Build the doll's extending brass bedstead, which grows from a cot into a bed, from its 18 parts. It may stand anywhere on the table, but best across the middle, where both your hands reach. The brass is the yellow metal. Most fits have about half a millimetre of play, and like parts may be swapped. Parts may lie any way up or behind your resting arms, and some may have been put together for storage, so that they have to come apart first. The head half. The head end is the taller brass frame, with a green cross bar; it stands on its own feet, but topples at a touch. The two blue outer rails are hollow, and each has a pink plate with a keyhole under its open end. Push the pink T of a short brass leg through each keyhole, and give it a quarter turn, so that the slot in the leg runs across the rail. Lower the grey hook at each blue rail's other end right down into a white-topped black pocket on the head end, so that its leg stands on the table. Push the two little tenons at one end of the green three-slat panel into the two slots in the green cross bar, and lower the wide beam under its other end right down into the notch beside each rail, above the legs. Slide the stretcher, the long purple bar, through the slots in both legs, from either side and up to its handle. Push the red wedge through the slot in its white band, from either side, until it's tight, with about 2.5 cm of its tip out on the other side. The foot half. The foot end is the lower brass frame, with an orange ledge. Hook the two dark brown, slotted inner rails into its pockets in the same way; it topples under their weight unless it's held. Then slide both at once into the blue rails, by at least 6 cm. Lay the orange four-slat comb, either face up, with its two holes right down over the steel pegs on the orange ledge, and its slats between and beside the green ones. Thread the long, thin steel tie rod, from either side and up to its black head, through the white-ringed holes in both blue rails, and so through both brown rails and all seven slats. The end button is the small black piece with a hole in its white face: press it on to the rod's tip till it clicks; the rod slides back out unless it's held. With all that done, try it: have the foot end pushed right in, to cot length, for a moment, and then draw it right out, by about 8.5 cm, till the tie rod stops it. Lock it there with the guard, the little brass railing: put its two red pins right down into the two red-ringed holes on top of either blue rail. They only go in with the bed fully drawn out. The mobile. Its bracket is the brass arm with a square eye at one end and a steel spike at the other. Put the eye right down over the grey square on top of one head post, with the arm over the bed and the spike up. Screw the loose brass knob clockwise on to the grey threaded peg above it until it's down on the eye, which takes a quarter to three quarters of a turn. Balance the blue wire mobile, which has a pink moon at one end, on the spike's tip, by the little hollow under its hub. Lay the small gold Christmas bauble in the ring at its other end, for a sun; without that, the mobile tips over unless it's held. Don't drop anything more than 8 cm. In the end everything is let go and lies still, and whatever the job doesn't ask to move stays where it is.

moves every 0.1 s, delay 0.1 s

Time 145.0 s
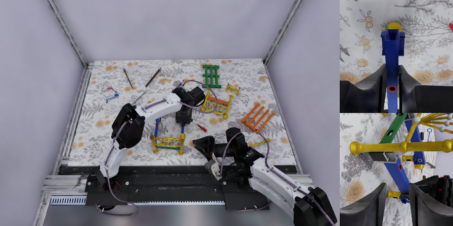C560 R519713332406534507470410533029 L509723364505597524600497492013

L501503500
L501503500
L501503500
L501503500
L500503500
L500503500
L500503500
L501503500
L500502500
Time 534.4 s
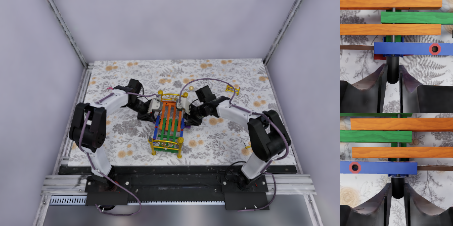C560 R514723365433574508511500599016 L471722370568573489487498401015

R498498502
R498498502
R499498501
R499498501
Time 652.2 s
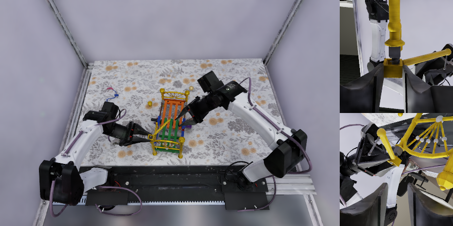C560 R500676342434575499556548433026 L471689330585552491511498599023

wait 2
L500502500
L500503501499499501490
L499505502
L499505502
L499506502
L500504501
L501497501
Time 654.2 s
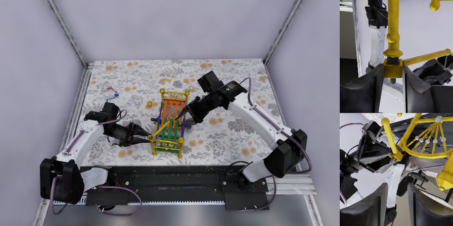C560 R500676342434575499556548433026 L471692331583554491510500599023

L501496500
L501496500
L501497500
L500498500
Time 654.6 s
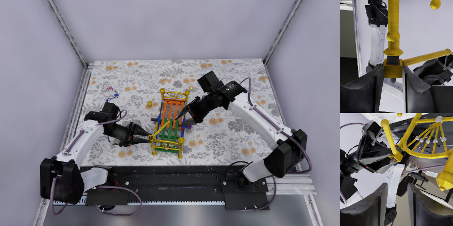C560 R500676342434575499556548433026 L471692331584553491511500599023

L500499501
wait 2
L500500501
L500502501
L500504501
L500506501
L499508501
L499510500
L499511500
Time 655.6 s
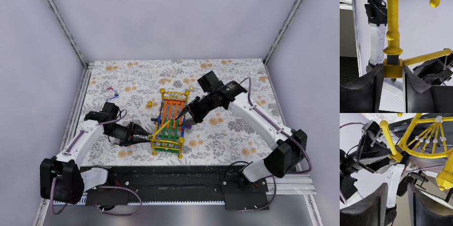C560 R500676342434575499556548433026 L471692331584553492511499599023

L499512499
L499512499
L498512498
L498512497497500501490
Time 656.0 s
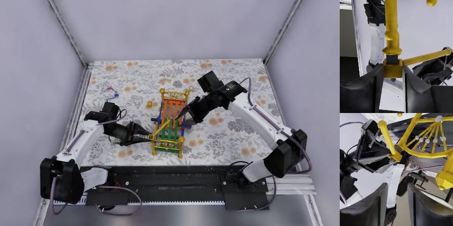C560 R500676342434575499556548433026 L471692331585553492511498599023

L498512497497500501490
L498512497497500502490
L498512498497500502490
L498511498498500503490
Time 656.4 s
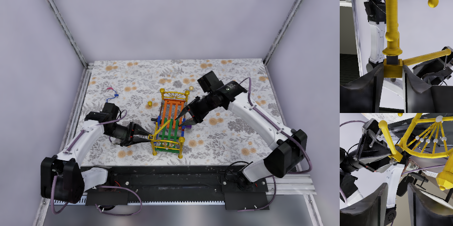C560 R500676342434575499556548433026 L471692331586551491511499599023

L498510499499500504490
L498504500501500503490
hold
hold
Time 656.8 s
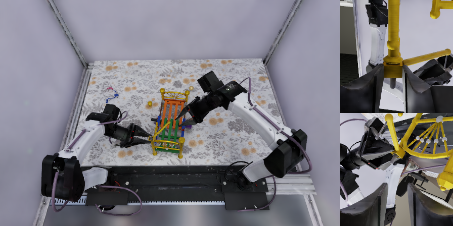C560 R500676342434575499556548433026 L471695331585552490511501599023

hold
hold
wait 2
L500499501
hold
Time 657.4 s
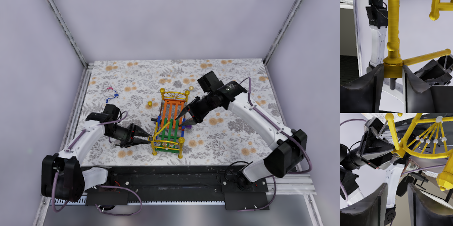C560 R500676342434575499556548433026 L471695331584553490511500599023

L500501501
L500502501
L500502501
L500503501
L500503501
L500503501
L500503501
L500503501
L500503501
L500503500
L500503500
L500503499
L500503499
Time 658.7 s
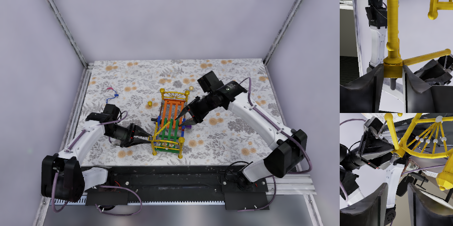C560 R500676342434575499556548433026 L471695331584553491511499599023

L500503499
L500502499
L500502499
L500502499
R505500499499498500500 L500502499
R509500498499497499500 L500501499
R518497503499497499500
R525494507498497500500 L500499499500500500490
R531489513 L500499499500500500516
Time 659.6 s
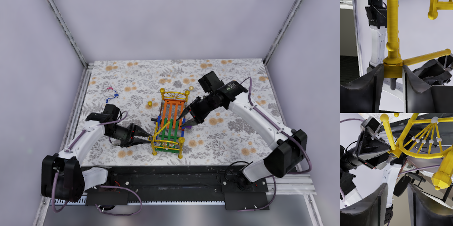C560 R504677342436577498558547433026 L471695331585552491511499599023

R532485515499497501500 L500499499500500500516
R530484514499496501500 L500499498500500500515
R530486512499495501500 L500494497
R528487513498497502500 L496489495500502496500
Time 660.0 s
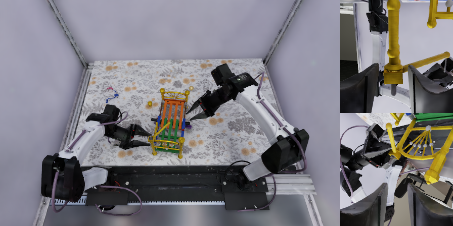C560 R515673350436577500557548433026 L470697331583556491511500599037

R526487515498498502500 L492486491499504496500
R518488511499498502500 L485481492499504496500
R510490507499498503500 L482475496500503496500
R503493501498498503500 L479470501502503496500
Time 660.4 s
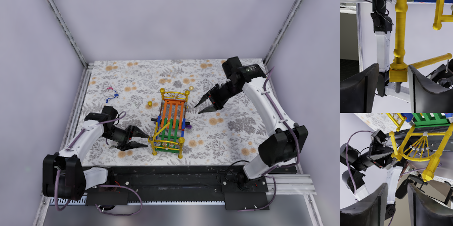C560 R521671354436577501557548433026 L466697330582556489511503599037

R500493499498498503500 L479468502503503496500
R500493500498499503500 L476476506505505501500
R500493501498499503500 L473483509508507505500
R500493501499499503500 L464491530511511514500
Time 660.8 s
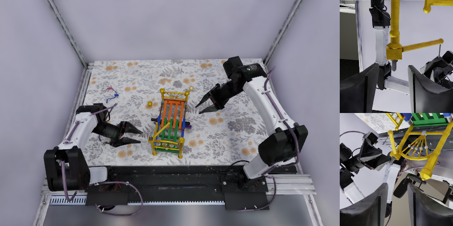C560 R521671353436577500557548433026 L459692333581557491512499599037

R500494502499499503500 L457497550512514522500
R500495502 L459506570511518528512
R499497500 L464515578510520532512
L477525578508520533510
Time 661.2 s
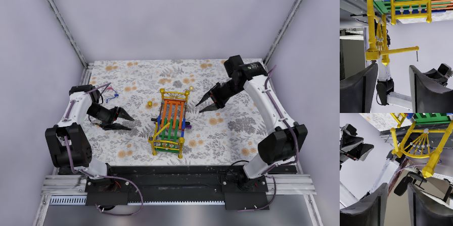C560 R521670354434575499556549433026 L447694354564576489524493597048

L488530578508520534500
L501534576509517533500
L508537578511514532500
L518539576513510531500
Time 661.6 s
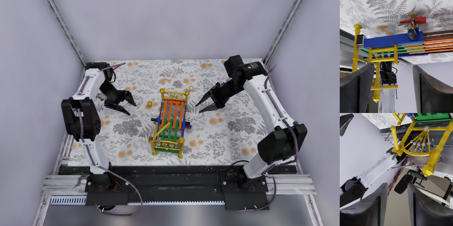C560 R521669354434575499556549433026 L447706378534593485546498589049

L525540575515508529500
L533536564515507523500
L538531553514507518500
L527518534511504511500
